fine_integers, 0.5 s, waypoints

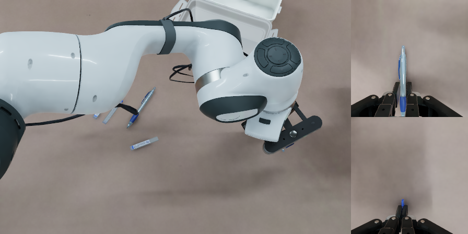R 437 -539 17, -1 0 -100, 100 3 -1, 3. L 352 -237 17, 11 -21 -97, -41 88 -24, 15. Camera 0 -3 799, 43 -1 -90, 0 -100 1
43665,-53872,1728,-21893,-22463,49,344,35201,-23669,1699,-6712,29860,-3591,1484

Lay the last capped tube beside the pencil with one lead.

43734,-53856,6403,-21870,-22492,34,237,34881,-22604,6597,-7335,29806,-3477,2320
